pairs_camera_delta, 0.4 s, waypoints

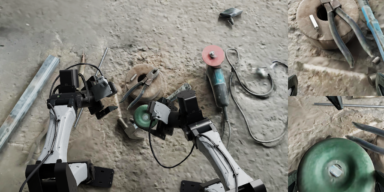R 22 79 948, -79 -1 62, 24 -93 28, 91. L -130 0 970, 61 -9 79, 43 87 -23, 98. Camera 1049, 0 -27 -96

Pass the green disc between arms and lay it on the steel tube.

R: position x=-2 y=-3 z=-3 rotation rx=+0.8 ry=-0.5 rz=-0.1 grip=-5 | L: position x=+52 y=+41 z=-18 rotation rx=+0.6 ry=+13.1 rz=+16.8 grip=+1
